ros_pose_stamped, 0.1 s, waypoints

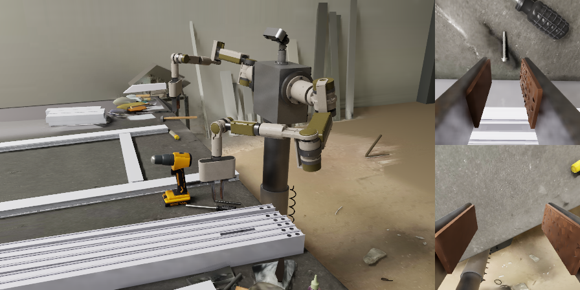R 407 -527 282, 1 -1 -100, -49 -87 0, 61. L 454 330 114, -1 1 -100, -100 6 1, 26. Camera 949 1675 865, -32 -88 -34, -94 35 0
right_pose: {position: {x: 0.4065, y: -0.5271, z: 0.2817}, orientation: {x: 0.967, y: -0.256, z: 0.004, w: 0.002}}
right_gripper: {position: 0.0610}
left_pose: {position: {x: 0.4542, y: 0.3298, z: 0.1142}, orientation: {x: 0.687, y: -0.727, z: -0.007, w: 0.002}}
left_gripper: {position: 0.0265}

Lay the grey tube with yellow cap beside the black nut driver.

right_pose: {position: {x: 0.3928, y: -0.5820, z: 0.2454}, orientation: {x: 0.936, y: -0.352, z: 0.003, w: 0.002}}
right_gripper: {position: 0.0614}
left_pose: {position: {x: 0.4409, y: 0.3722, z: 0.1581}, orientation: {x: 0.683, y: -0.731, z: -0.007, w: -0.001}}
